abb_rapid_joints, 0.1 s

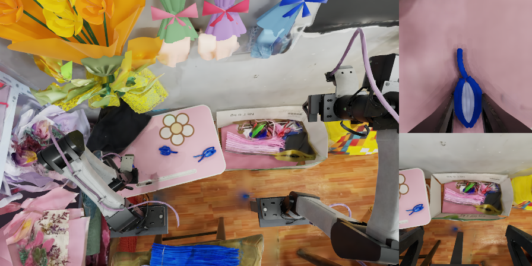R joints -12 75 90 -78 -6 -12, 281 -318 492, 46 0 -89, 2 -100 0, 90. L joints 33 146 21 50 11 35, 192 364 15, 31 -2 -95, -6 -100 0, 28. Camera 59 36 1029, 29 -1 -96, -6 -100 -1
T_ROB_R: MoveAbsJ [-12.1,75.2,89.7,-77.9,-5.8,-11.9], vmax, fine, tool0;
T_ROB_R: g_MoveTo 89.6;
T_ROB_L: MoveAbsJ [33.3,146.2,21.0,50.2,10.7,35.2], vmax, fine, tool0;
T_ROB_L: g_MoveTo 28.4;

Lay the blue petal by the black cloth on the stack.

T_ROB_L: MoveAbsJ [33.2,142.3,19.8,47.2,11.2,36.9], vmax, fine, tool0;
T_ROB_L: g_MoveTo 23.4;
